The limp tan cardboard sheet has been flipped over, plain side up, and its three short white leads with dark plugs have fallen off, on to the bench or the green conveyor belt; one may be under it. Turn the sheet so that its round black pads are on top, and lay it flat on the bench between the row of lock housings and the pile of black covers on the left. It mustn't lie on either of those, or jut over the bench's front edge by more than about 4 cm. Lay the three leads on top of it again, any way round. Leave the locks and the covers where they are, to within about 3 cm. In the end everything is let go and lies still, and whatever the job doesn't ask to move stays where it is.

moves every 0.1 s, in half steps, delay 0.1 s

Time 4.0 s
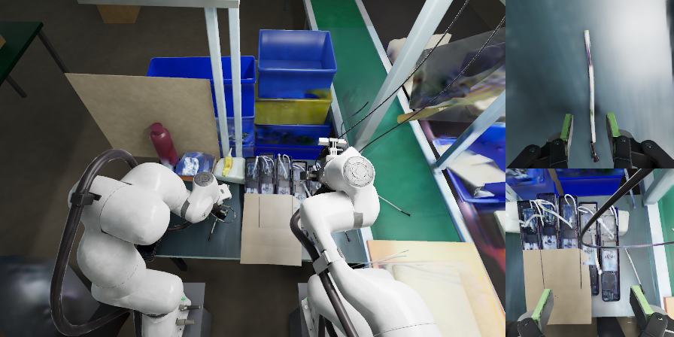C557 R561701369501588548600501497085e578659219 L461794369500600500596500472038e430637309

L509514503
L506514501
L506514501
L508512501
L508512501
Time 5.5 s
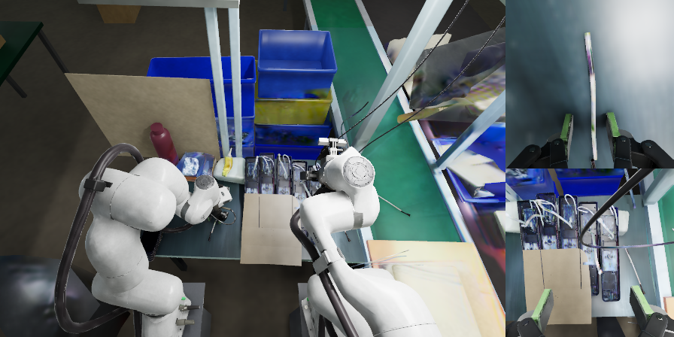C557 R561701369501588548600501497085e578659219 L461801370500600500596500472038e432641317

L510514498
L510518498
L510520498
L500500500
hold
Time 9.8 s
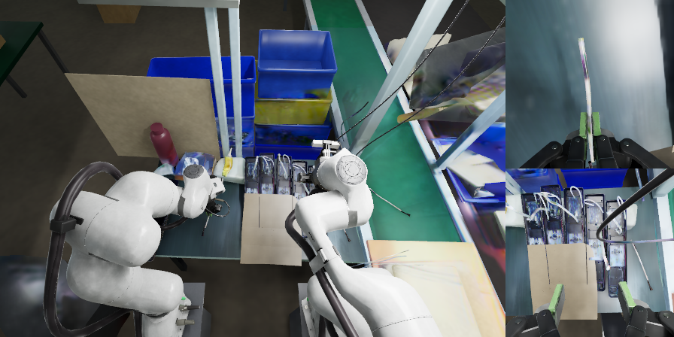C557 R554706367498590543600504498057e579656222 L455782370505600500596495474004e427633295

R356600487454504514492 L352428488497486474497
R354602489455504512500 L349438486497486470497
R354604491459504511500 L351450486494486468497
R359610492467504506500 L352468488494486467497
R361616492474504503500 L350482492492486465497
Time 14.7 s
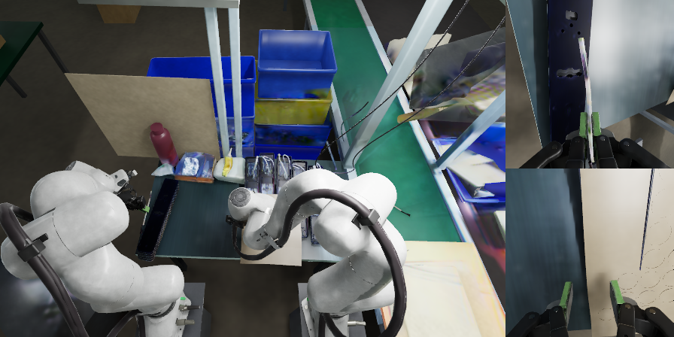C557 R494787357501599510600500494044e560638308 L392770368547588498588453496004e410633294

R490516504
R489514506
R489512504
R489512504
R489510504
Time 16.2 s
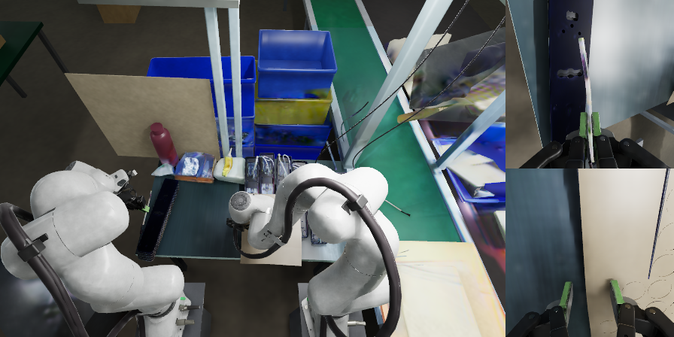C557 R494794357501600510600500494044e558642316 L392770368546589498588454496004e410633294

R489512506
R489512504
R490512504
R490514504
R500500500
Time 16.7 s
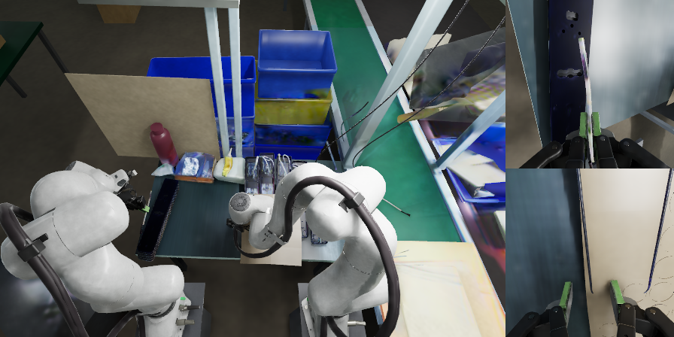C557 R494795357501599511600500494044e558642317 L392770368546589498588454496004e410633294

hold
R500498500
R502496498
R502494498
R502494498
R502494498500500500460
R502494498500500500460
R502496498500500500460
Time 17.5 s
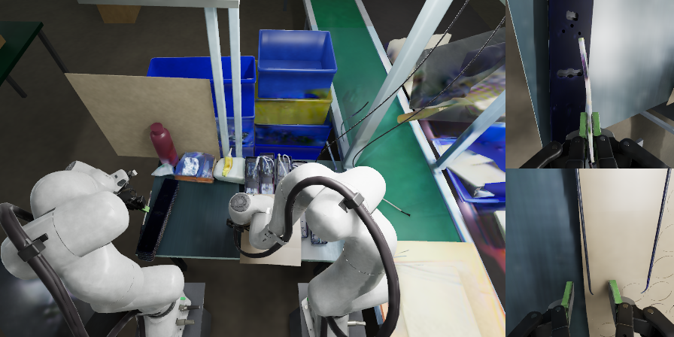C557 R494795357501599511600500494035e557642317 L392770368546589498588454496004e410633294

R499498496498500500469
R502500498498500498479
R504500497498500498489
R504500497498500498491
R504500497498500498491
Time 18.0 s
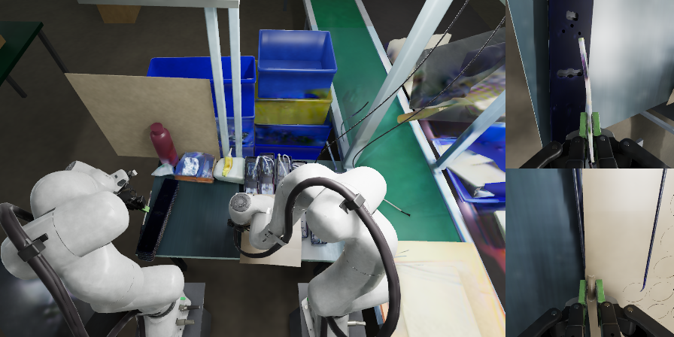C557 R494794357500599511600500494009e558642316 L392770368546589498588454496004e410633294

R504500497500498498491
hold
hold
hold
hold
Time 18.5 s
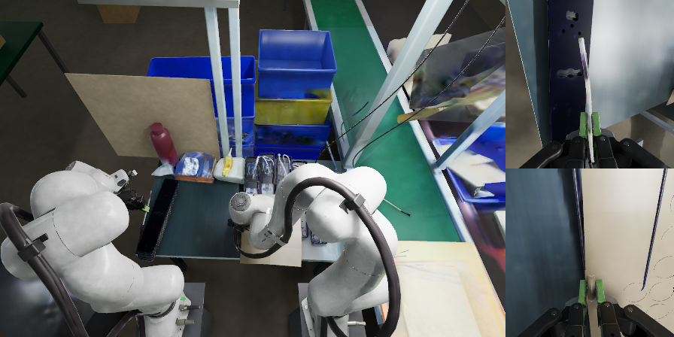C557 R494794357500599511600500494009e558642316 L392770368546589498588454496004e410633294

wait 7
R503476495498502500491
R506452491496502501491
R508426486494500501491
R510406490
R519396493500500500491
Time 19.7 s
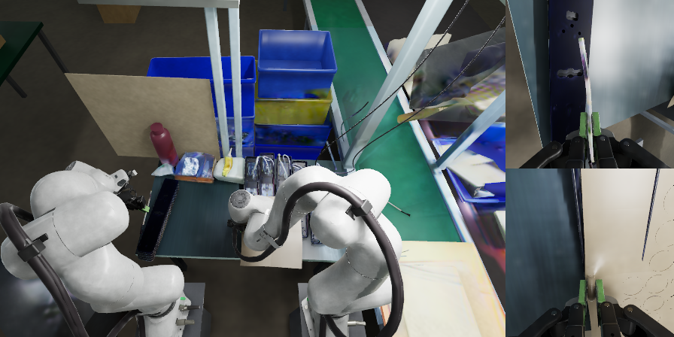C557 R494790354501600505600499494009e559639310 L392770368546589498588454496004e410633294

R525390492502500500491
R535386492
R539382493504498501491
R549376491506498501491
R553370489506498501491
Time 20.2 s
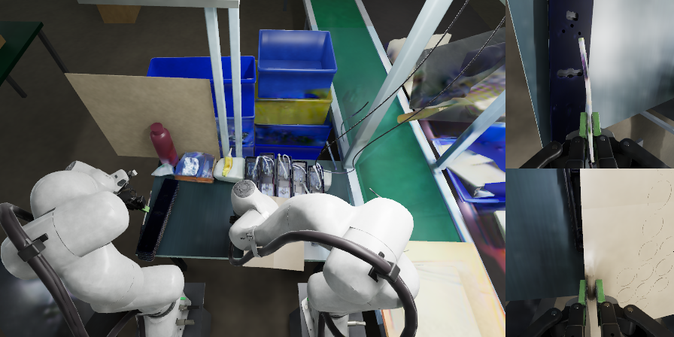C557 R500771349502600500600498494009e562634281 L392770368546589498588454496004e410633294

R564366485509500503491
R574364483509500505491
R590366480509500505491
R602370478509500505491
R614380476509500506491
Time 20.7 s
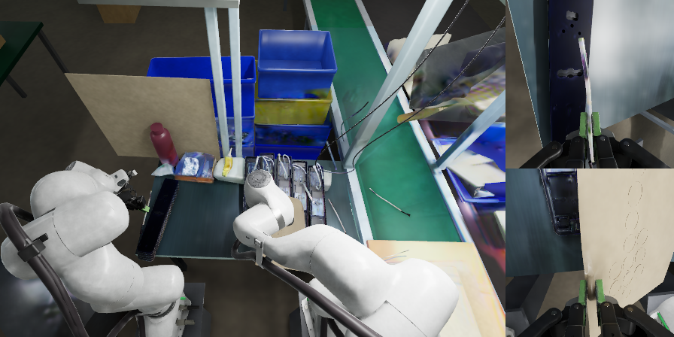C557 R515749345504600500600496494009e570638252 L392770368546589498588454496004e410633294

R624388476509498506491
R630404479509498506491
R635416482509498505491
R624436488509498503491
R613450494509498503491
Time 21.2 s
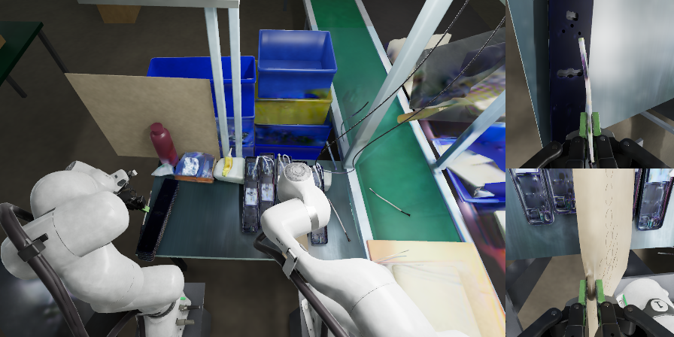C557 R538733339501600500600499494009e580650230 L392770368546589498588454496004e410633294

R595460508508500501491
R582464518506500501491
R559464536506500501491
R542464552
R527462562
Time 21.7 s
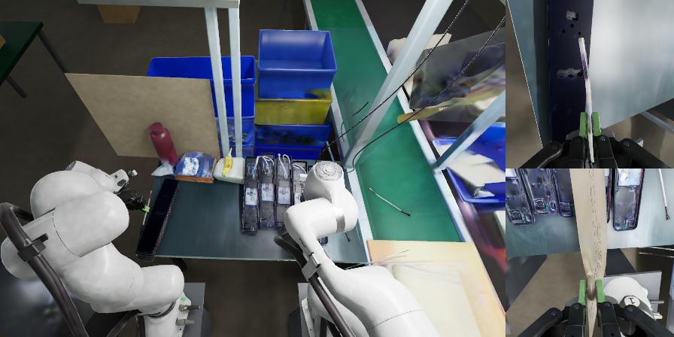C557 R551729339500600502600500494009e581656222 L392770368546589498588454496004e410633294

R519458572
R514456579
R512454581
R511450573
R509446565
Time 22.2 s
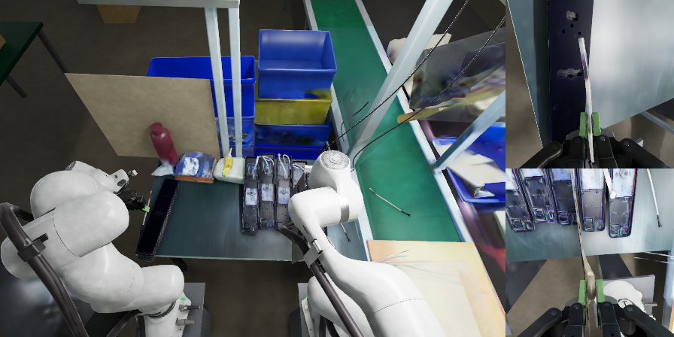C557 R554723346500600502600500494009e579652227 L392770368546589498588454496004e410633294

R507442554
R506438544
R506450535
R507462529
R509474527
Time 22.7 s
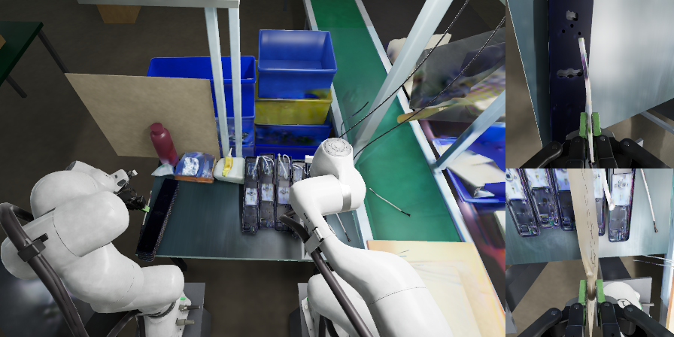C557 R554717350500600503600500494009e578649230 L392770368546589498588454496004e410633294

R510480525
R510482525
R510482525
R508484523
R505490517
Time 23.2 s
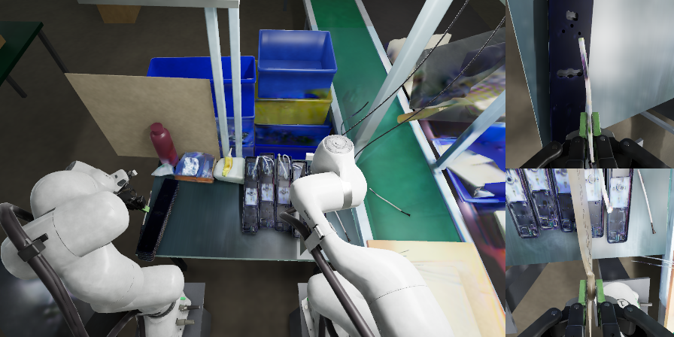C557 R555715352500600504600500494009e577648231 L392770368546589498588454496004e410633294

R502496510
hold
hold
hold
hold
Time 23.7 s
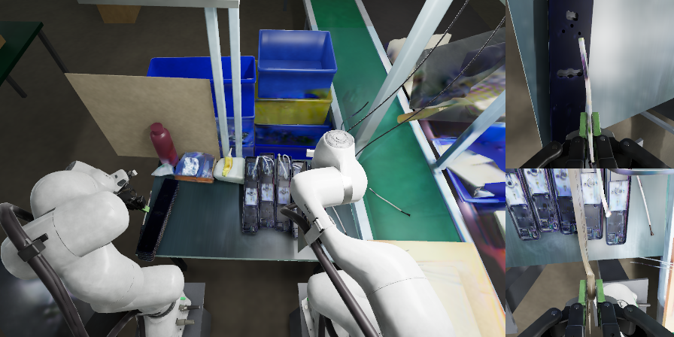C557 R555714354500600503600500494009e577646233 L392770368546589498588454496004e410633294

hold
hold
hold
hold
hold
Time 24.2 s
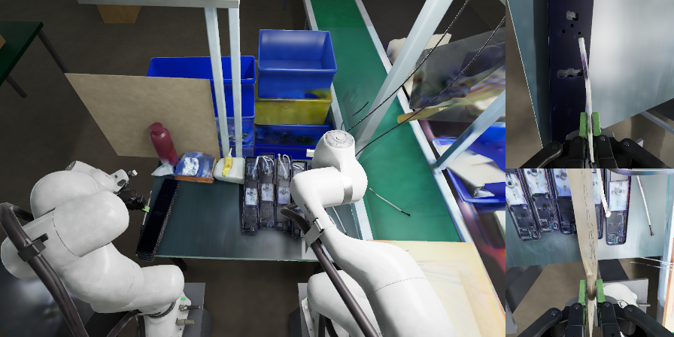C557 R555714354500600503600500494009e577646233 L392770368546589498588454496004e410633294

hold
hold
R499504496
R499504496
hold
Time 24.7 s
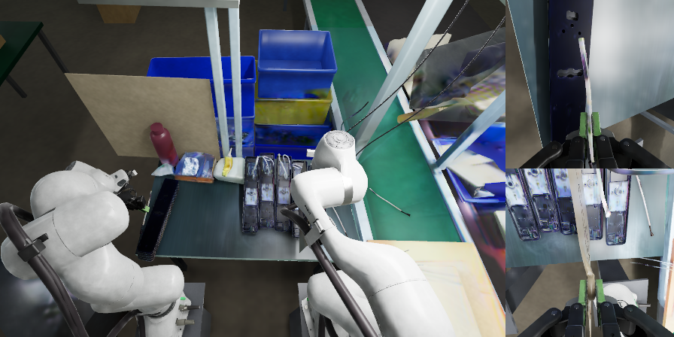C557 R555714353500600504600500494009e577647233 L392770368546589498588454496004e410633294

hold
hold
hold
hold
hold
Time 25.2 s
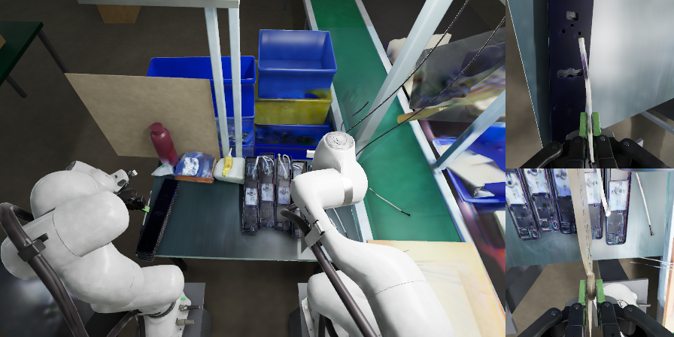C557 R555715353500600504600500494009e577647232 L392770368546589498588454496004e410633294

hold
hold
hold
hold
hold
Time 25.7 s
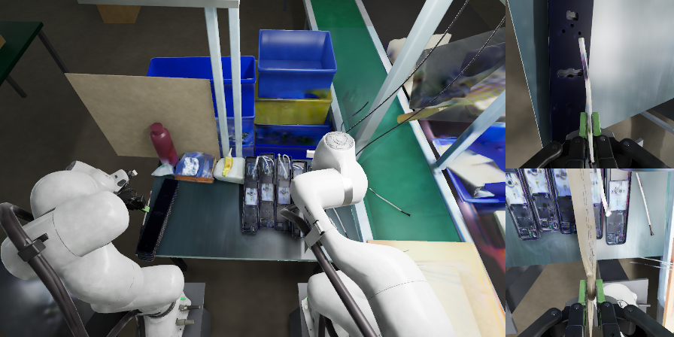C557 R555715353500600504600500494009e577647232 L392770368546589498588454496004e410633294

hold
hold
hold
hold
hold
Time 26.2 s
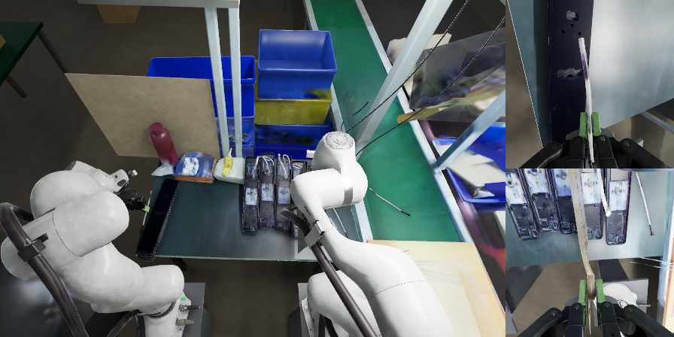C557 R555715353500600504600500494009e577647232 L392770368546589498588454496004e410633294

hold
hold
hold
hold
hold
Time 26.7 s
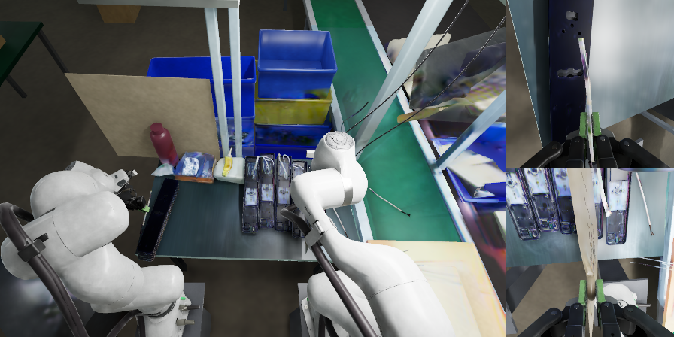C557 R555715353500600504600500494009e577647232 L392770368546589498588454496004e410633294

hold
hold
hold
hold
hold
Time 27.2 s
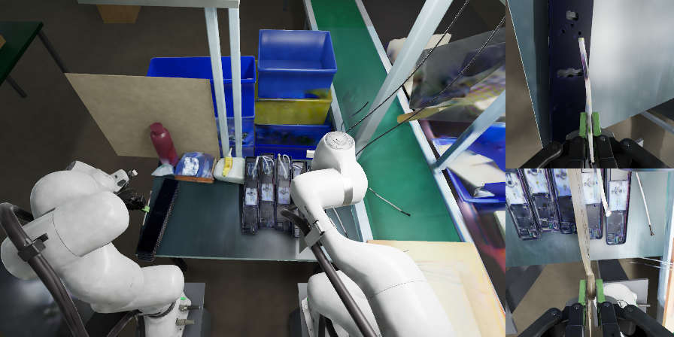C557 R555715353500600504600500494009e577647232 L392770368546589498588454496004e410633294

hold
hold
hold
hold
hold
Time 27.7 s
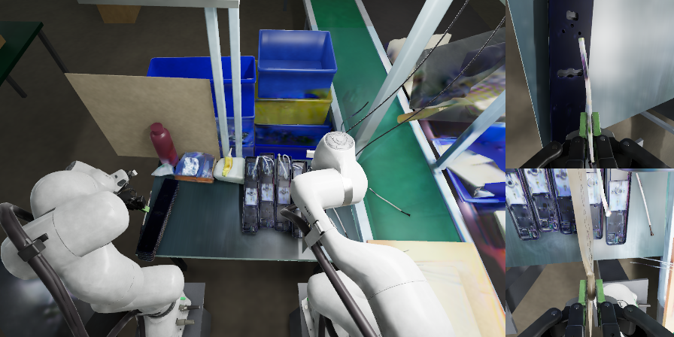C557 R555714353500600504600500494009e577647233 L392770368546589498588454496004e410633294

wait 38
R494500501
R488500502
R470500503
R452500506498500502491
R428500507499500504491
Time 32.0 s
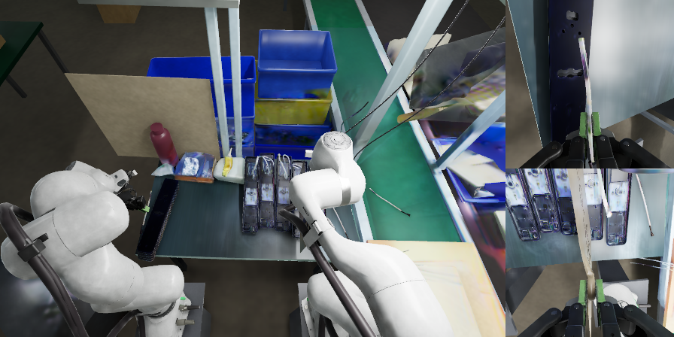C557 R554715353501600504600499494009e577647233 L392770368546589498588454496004e410633294

R410500508499500506491
R392500511497498509491
R378500511497498509491
R362500514495500509491
R351500516495500509491
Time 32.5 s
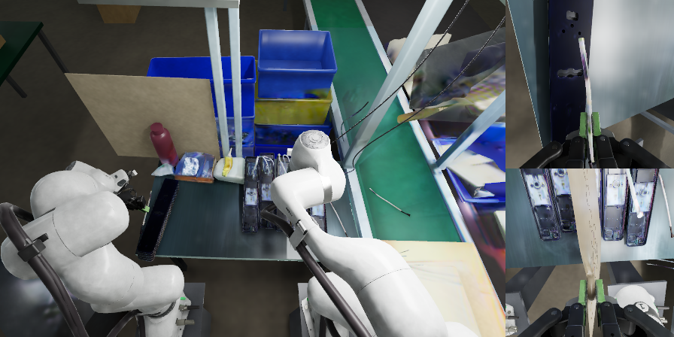C557 R534714355497600505600503495009e576643240 L392770368546589498588454496004e410633294

R337500519496500511491
R327500520496500511491
R317502522494500511491
R311502523494500511491
R303502525492498514491
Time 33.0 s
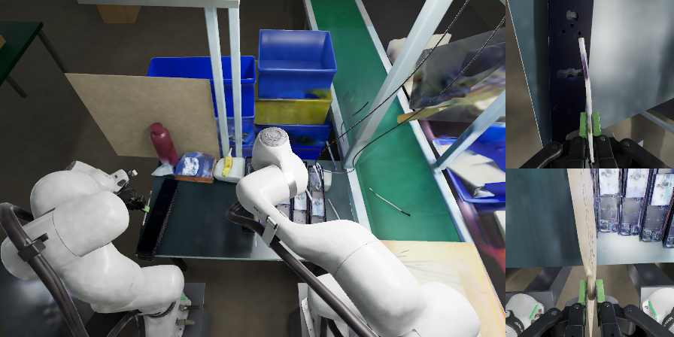C557 R506715358493600506600508495009e572637252 L392770368546589498588454496004e410633294

R299500525492498514491
R300508527492500514491
R302514529492500514491
R311530531494500511491
R315540533494500509491
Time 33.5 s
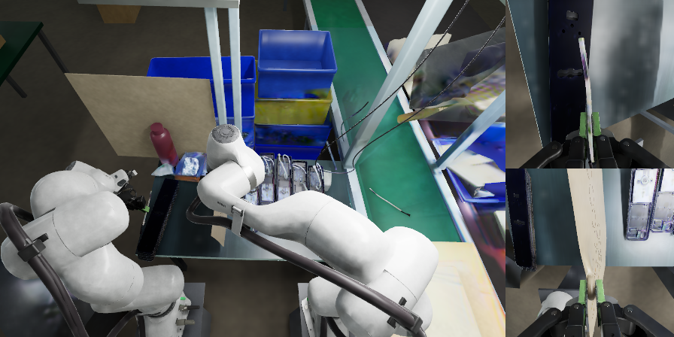C557 R466716361484599505599517496009e563634277 L392770368546589498588454496004e410633294

R321548532494500509491
R325550531492500510491
R336548527492500510491
R346544525493500507491
R364536524495500507491
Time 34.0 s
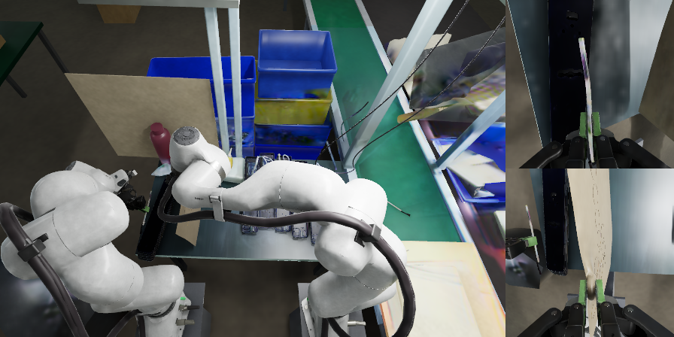C557 R436724365478598503597522496009e554639304 L392770368546589498588454496004e410633294

R378528522497500505491
R400518520497500505491
R416512519
R442506514
R461504511
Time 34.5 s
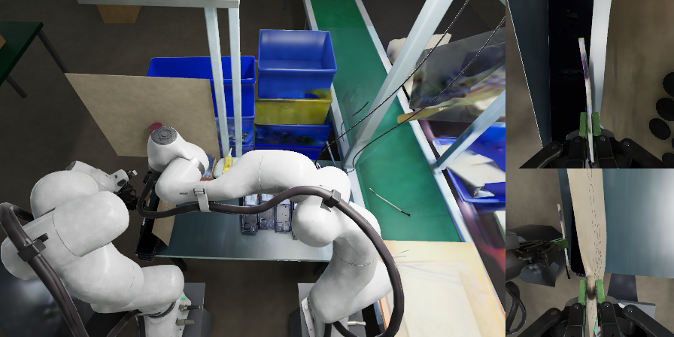C557 R418728367473596501596527495009e545648318 L392770368546589498588454496004e410633294

R501510506
R533518504503498493491
R565524501503498493491
R585528499503498493491
R606526493503498493491
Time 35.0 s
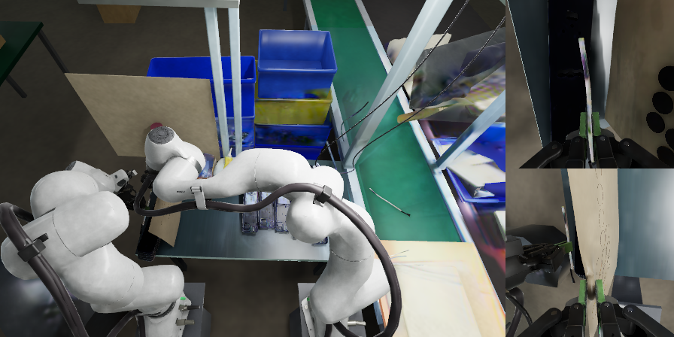C557 R418732369473596499596527494009e544649319 L392770368546589498588454496004e410633294

R624522488505496491491
R641522483506496489491
R653528481506496487491
R665538479505496485491
R673546480505498485491
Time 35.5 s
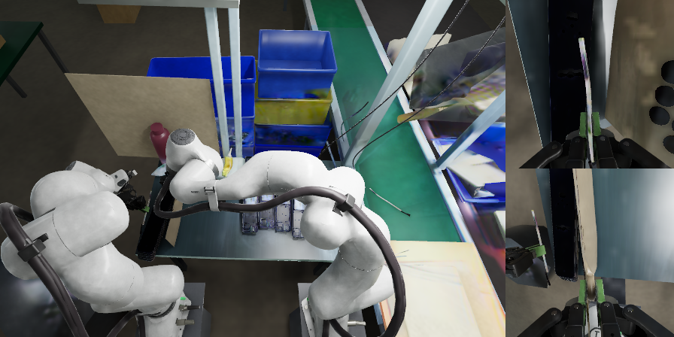C557 R436735369476597498597524494009e552642313 L392770368546589498588454496004e410633294

R675560479505498483491
R675570479507498483491
R669586478507498483491
R663594481505498483491
R647606484505498483491
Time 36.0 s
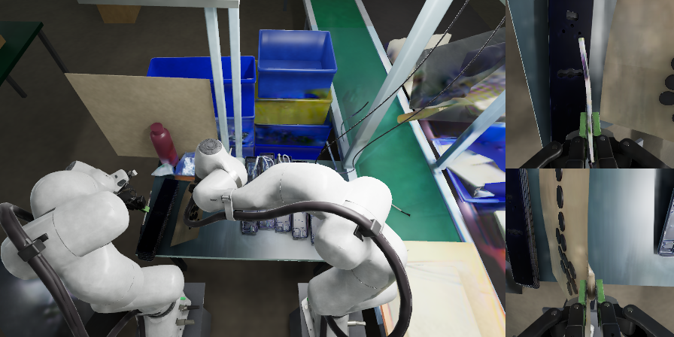C557 R462749367485599498599515494009e558637303 L392770368546589498588454496004e410633294

R632616489505498483491
R606622491505496483491
R586628495505496483491
R558626496502498486491
R536624498500498488491
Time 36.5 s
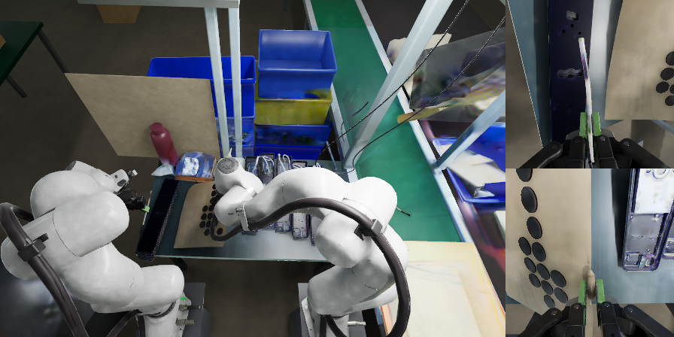C557 R479769366494600500600506495009e559637305 L392770368546589498588454496004e410633294

R520612497500498490491
R510602496501500492491
R506582497501500494491
R502566502
R501554506
